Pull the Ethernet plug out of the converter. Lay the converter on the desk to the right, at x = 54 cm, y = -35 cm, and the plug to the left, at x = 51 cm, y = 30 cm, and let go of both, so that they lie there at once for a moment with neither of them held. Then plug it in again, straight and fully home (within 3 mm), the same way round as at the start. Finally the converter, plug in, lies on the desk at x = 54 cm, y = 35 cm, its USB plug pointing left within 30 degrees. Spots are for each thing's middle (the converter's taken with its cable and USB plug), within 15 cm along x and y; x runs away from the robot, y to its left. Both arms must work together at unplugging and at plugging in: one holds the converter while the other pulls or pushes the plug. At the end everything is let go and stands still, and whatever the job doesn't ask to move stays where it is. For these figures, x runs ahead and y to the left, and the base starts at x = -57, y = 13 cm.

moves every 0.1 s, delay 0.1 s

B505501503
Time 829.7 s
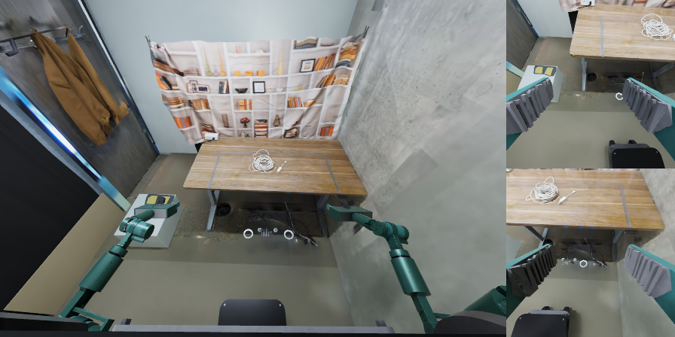C545 R614694374499568573600501501080e618643248 L388693377502568573600498499080e383642251 E500545

R499503498 L502500499 B510503504
R499503498 L502500499 B514504504
R500502498 B517505505
R500502498 B518505505
R499502498 B518505505
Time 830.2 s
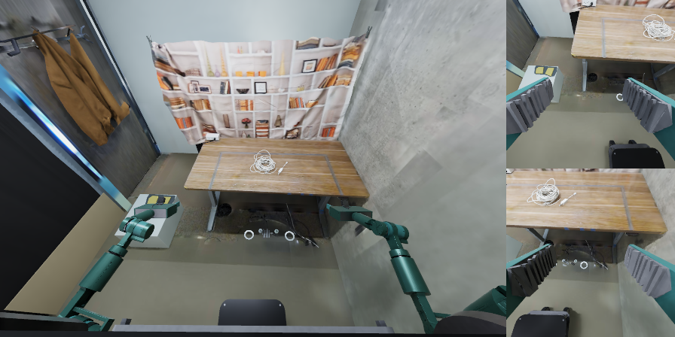C545 R612696375499568573600501500080e615645249 L386695378502568573600498498080e381644253 E500545

B519505505
B519505505
B519505505
B518505505
B518505505
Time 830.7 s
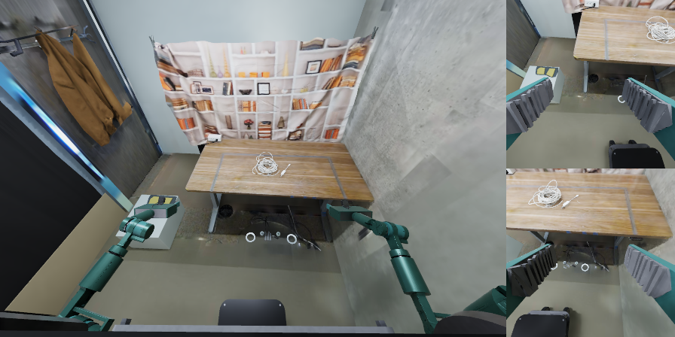C545 R613694374499568573600501501080e617643248 L388693377502568573600498499080e383642251 E500545

B518505505
B518505505
B518505505
B518505505
B519505505
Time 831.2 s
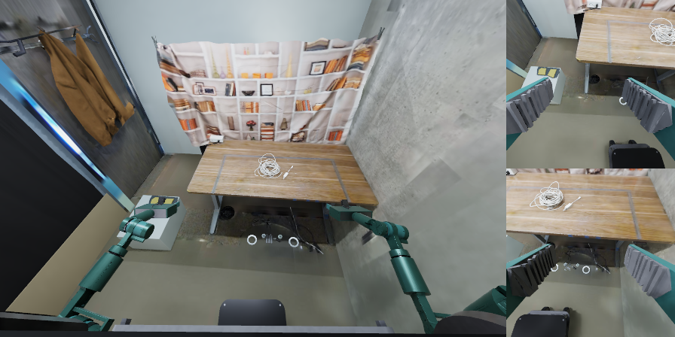C545 R611696372499568573600501501080e615645247 L385695375502568573600498499080e380644249 E500545

B519505505
B519505505
B518505505
B518505506
B518505506
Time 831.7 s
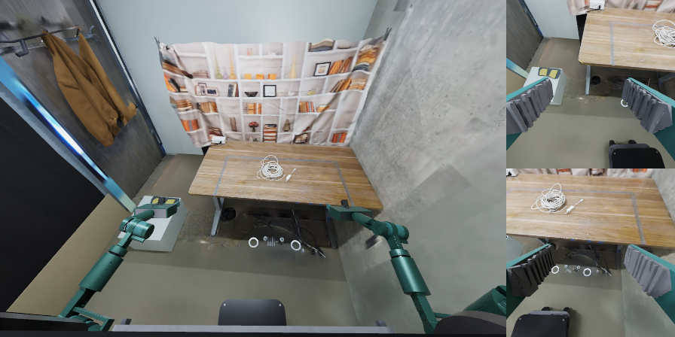C544 R617690374499568573600501500080e621639248 L392690377502568573600498498080e387639252 E500545

B518505505
B518505505
B518505505
B519505505
B519505505
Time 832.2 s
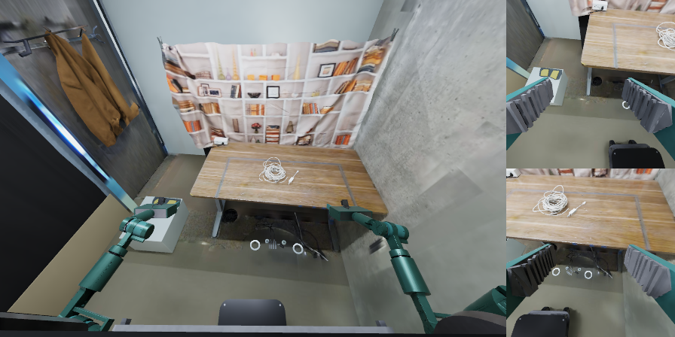C545 R612694374499568573600501501080e616643248 L387693377502568573600498499080e382642251 E500545

B519505505
B518505505
B518505505
B518505505
B518505505
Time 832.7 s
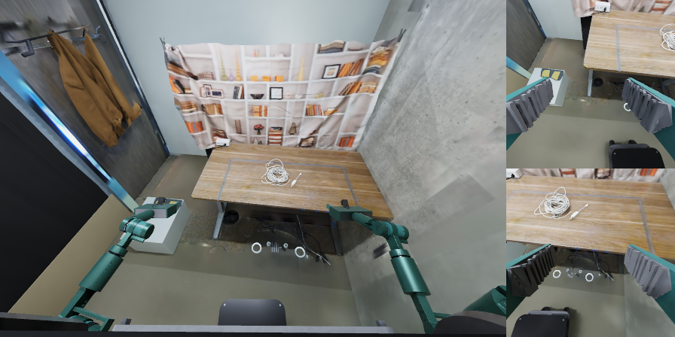C545 R613695374498568573600501502080e618644248 L387695374501568573600498500080e383644248 E500545

B519505505
B519505506
B519505506
B518505505
B518505505
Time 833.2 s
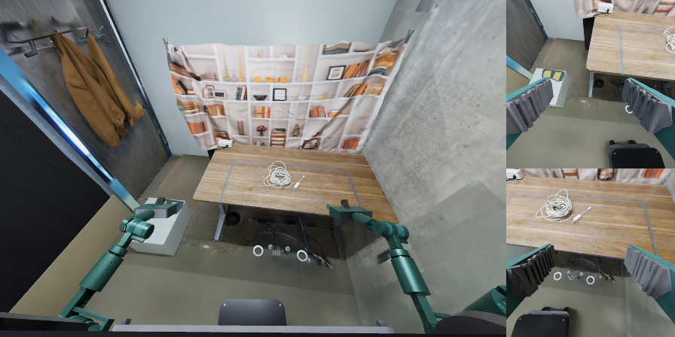C545 R615693374498568573600501501080e620642248 L390693376502568573600498499080e385642250 E500545

B518505505
B518505505
B518505505
B518505505
B519505505
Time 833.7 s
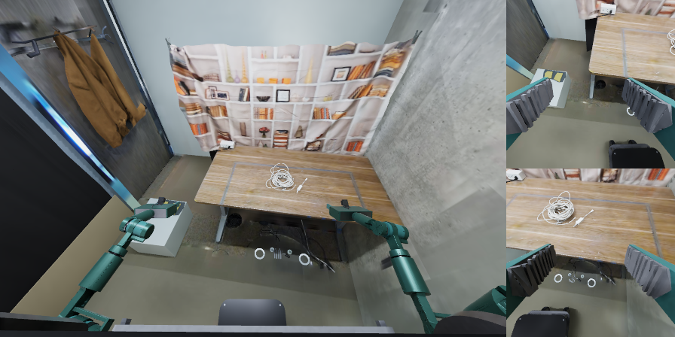C546 R616696370499568573600501501080e620645245 L390696373502568573600498499080e385645248 E500545

B519505505
B519505505
B518505505
B518505505
B518505505
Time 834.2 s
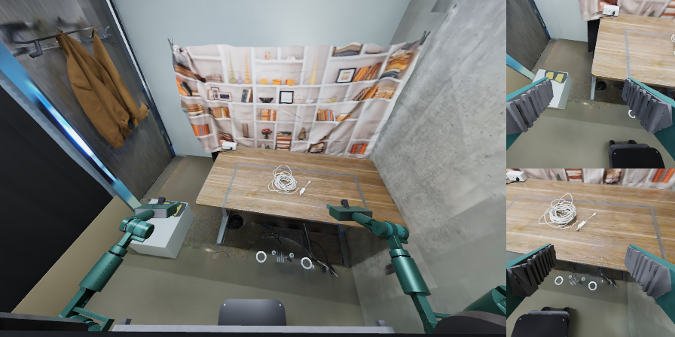C545 R612694372499568573600501501080e615643246 L386693375502568573600498499080e381642250 E500545

B518505505
B519505505
B519505505
B519505506
B518505505
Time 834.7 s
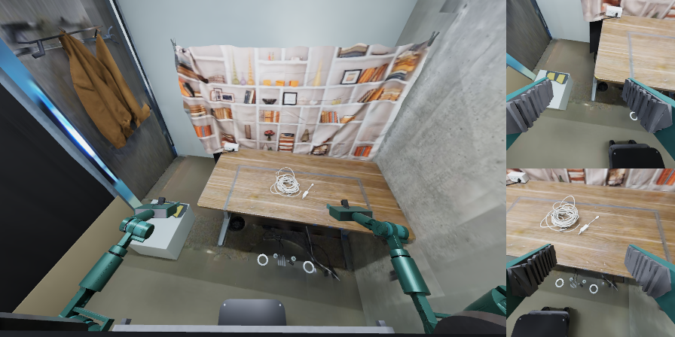C545 R614695375499568573600501501080e618644249 L388694378502568573600498499080e384643252 E500545

B518505505
B518505505
B518505505
B519505505
B519505505
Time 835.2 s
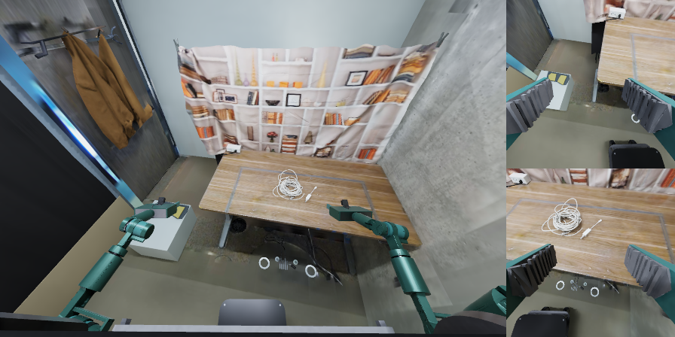C544 R618695378498568573600501502080e623644253 L392695378501568573600498500080e389644252 E500545

B519505505
B518505505
B518505506
B518505505
B518505505
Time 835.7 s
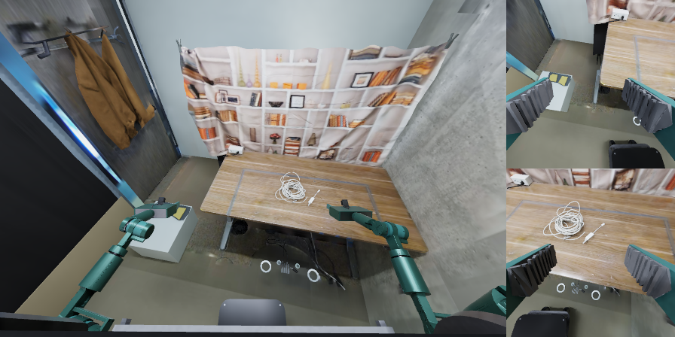C545 R616692372498568573600501501080e620641247 L390691374502568573600498499080e386640248 E500545

B519505505
B519505505
B519505505
B518505505
B518505505
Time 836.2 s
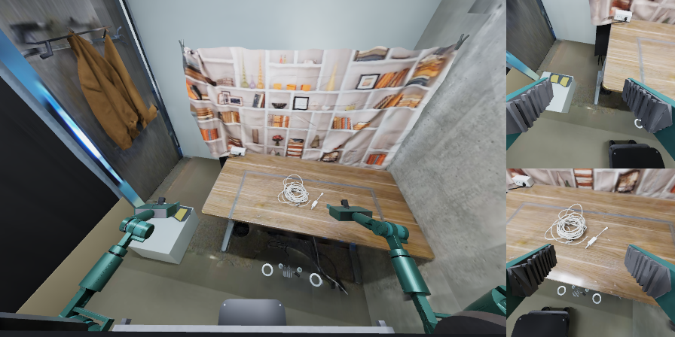C545 R617695376498568573600501502080e622644250 L392695377501568573600498500080e388644251 E500545

B518504505
B518504506
B519505505
B519505505
B519505505
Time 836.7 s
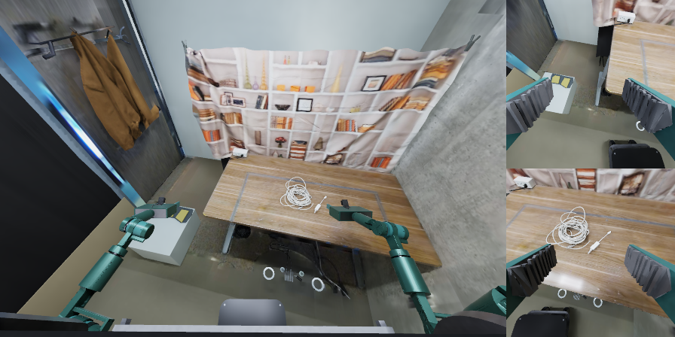C545 R613696372499568573600501500080e615645247 L387695378503568573600498498080e381644252 E500545

B518505505
B518505505
B518505505
B518505505
B519505505
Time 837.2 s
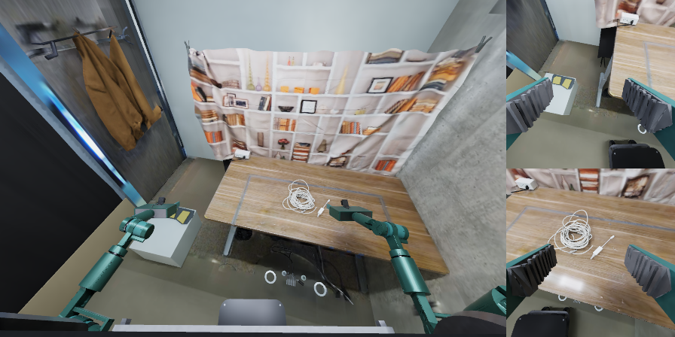C545 R611694375498568573600501502080e616643249 L386694375501568573600498500080e382643249 E500545

B519505505
B519505505
B518505506
B518505506
B518505505
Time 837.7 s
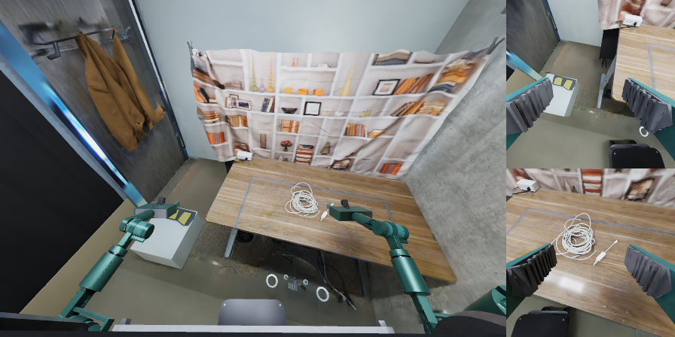C545 R612697375499568573600501501080e616646250 L386696378502568573600498499080e382645252 E500545

B518504505
B519504505
B519505505
B519505505
B519505505
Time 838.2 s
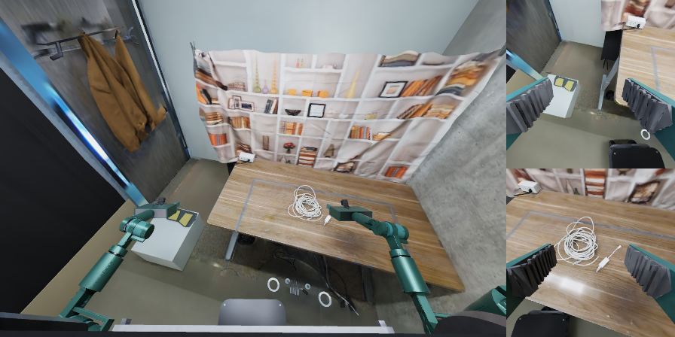C545 R608696375498568573600501501080e612645249 L382695376502568573600498500080e378645250 E500545

B513504504
B509502502
hold
hold
hold
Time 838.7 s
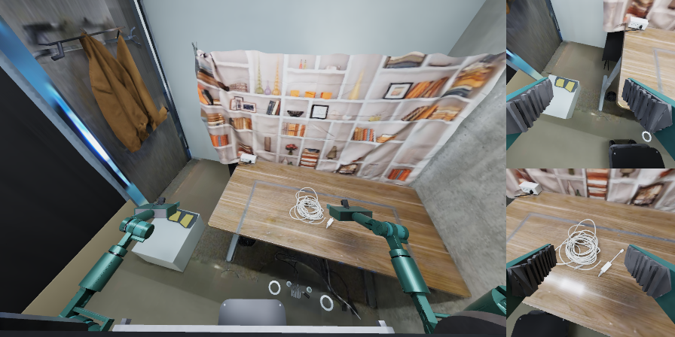C545 R615696369499568573600501500080e618645244 L390695373503568573600498498080e384644248 E495545

E380501
E380501
E427501
E482500
hold
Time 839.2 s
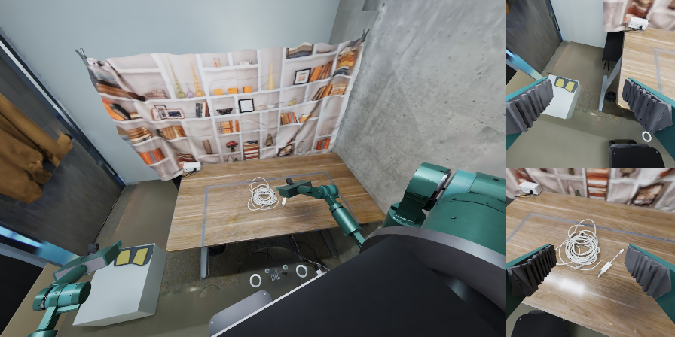C545 R548695407469568567591501541080e602644294 L341694319472568568592498539080e387643202 E476545

hold
R501498501499501500462 L507498502500501500460
R502497502498502500462 L513496504501502500460
R503494504495504500471 L525492508502505500463
R503492505493506500483 L535490511503507500474
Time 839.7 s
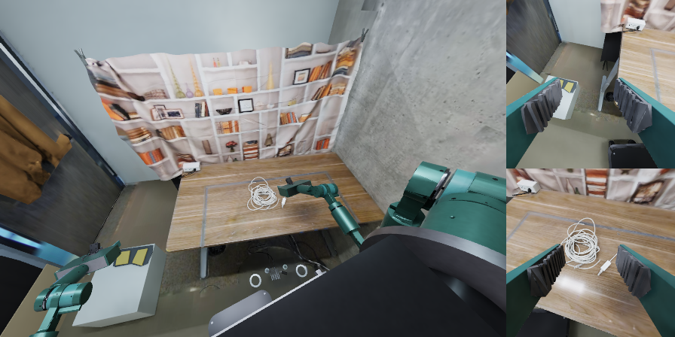C545 R549694408471571564592502539048e599643296 L346692320474567570593498536048e389643201 E476545

R504488507492508500494 L548486516504510499486
R505487507490509499500 L557483518504511499495
R505486508490510499500 L559483519504511499500
R505485509490510500500 L559483519504512500500
R505485509490510500500 L559483519504512500500
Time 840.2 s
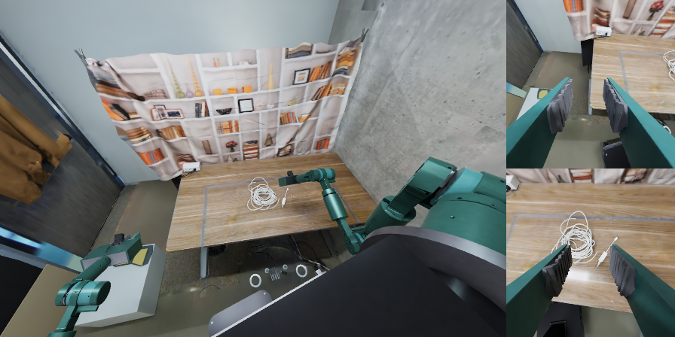C545 R551688411481581555597507523043e589642305 L372684329488562577598496518034e395643201 E476545

R505485509490510500500 L559482519504511499500
R505485508489509500500 L559482519504511499500
R506485508489509500500 L559482520505512499500e503499512
R506485509490510499500 L559482520505512499500e500499515
R505485509490510499500 L559482519504512500500
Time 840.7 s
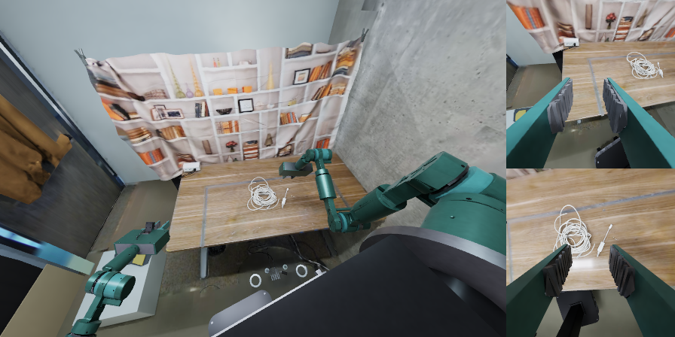C545 R554681414490591540600509503043e578636322 L405675339507556583600494495034e400643207 E476545

R505484509490510500500 L558481519504511500500
R506484509490510500500 L559481519505511499500
R505485508490510500500 L560481519505512499500e501496525
R505485509490510500500 L559481520504512499500e498495529
R505485509490509500500 L557481519504511500500
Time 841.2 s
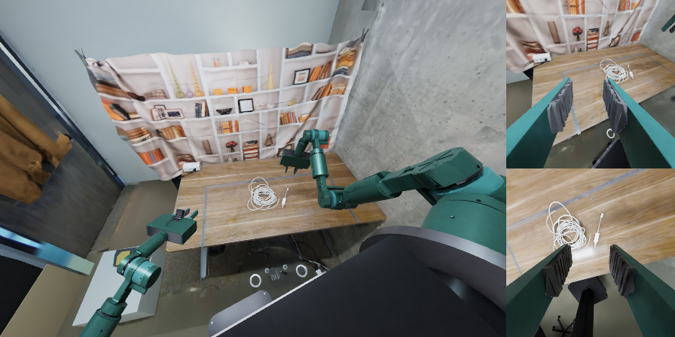C545 R558673419497598520598507480043e571624340 L441665350529548583595494470034e403641220 E476545

R505485508490509499500 L555482518505511500500
R505487507491508499500 L549484516504510499500e501491529
R504488507493507500500 L541486514503508499500e498491528
R503491505495505500500 L533488512503506500500
R503493504496504500500 L525491509502505500500
